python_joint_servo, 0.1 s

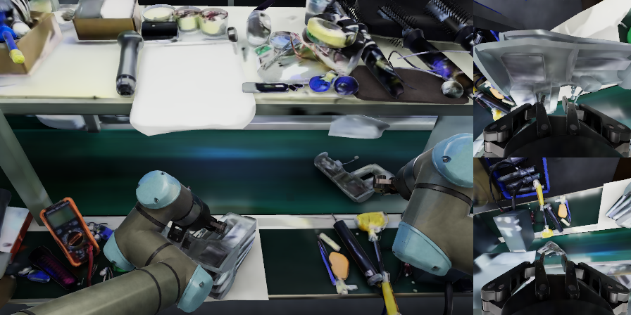R joints 60 -114 119 -125 -84 -16, 455 -383 345, 48 -15 -86, 22 97 -5, 41. L joints 49 -83 123 -156 -94 -13, 493 28 141, 28 -33 -90, 50 85 -15, 42. Camera -4 -4 952, 68 -3 -73, -2 -100 2
right.servo_j([1.044, -1.998, 2.081, -2.181, -1.473, -0.277])
right.gripper.move(0.041)
left.servo_j([0.854, -1.447, 2.154, -2.726, -1.641, -0.225])
left.gripper.move(0.042)

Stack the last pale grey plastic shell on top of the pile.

right.servo_j([1.144, -1.810, 2.121, -2.449, -1.602, -0.087])
right.gripper.move(0.042)
left.servo_j([0.879, -1.568, 2.126, -2.568, -1.630, -0.163])
left.gripper.move(0.041)
